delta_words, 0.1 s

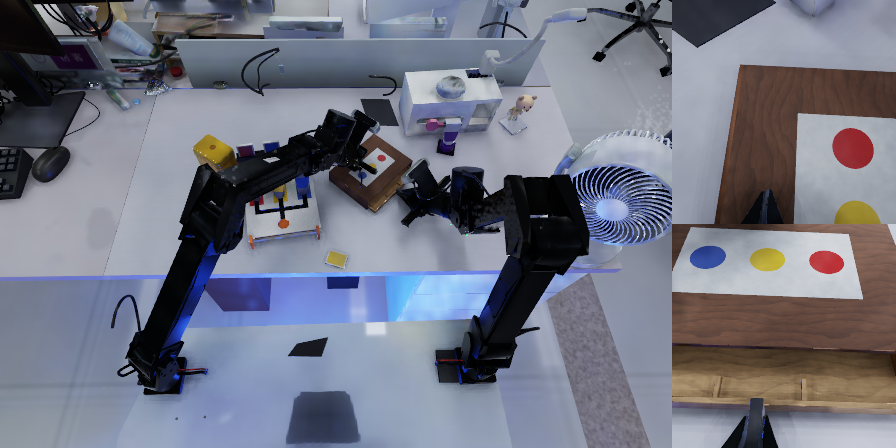R 172 811 527, -61 54 58, 69 0 73, 6. L 66 784 627, 46 70 55, 76 0 -65, 0. Camera 832, 1 88 48, 100 -1 0

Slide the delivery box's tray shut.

R left 10 up 1 away 10 tipaway 1 close 6 L left 1 down 2 near 1 tipnear 1 tipleft 1
